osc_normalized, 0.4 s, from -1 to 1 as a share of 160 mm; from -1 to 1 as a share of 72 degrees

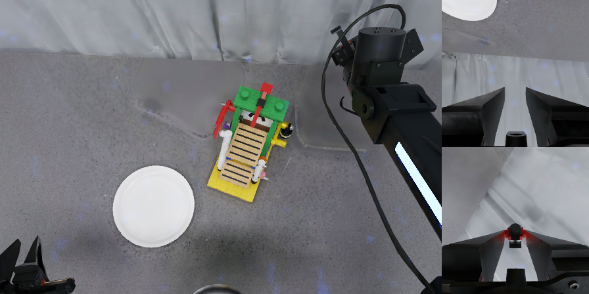R 593 -268 214, 74 -21 -64, 63 56 54, 28. L 246 282 281, 80 11 -59, -13 99 1, 27. Camera 235 0 768, 31 -1 -95, -2 -100 0

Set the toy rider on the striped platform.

[-0.266, 0.419, 0.247, 0.394, -0.061, -0.119, 1.00, 0.000, 0.000, 0.000, 0.000, 0.000, 0.000, 0.36]
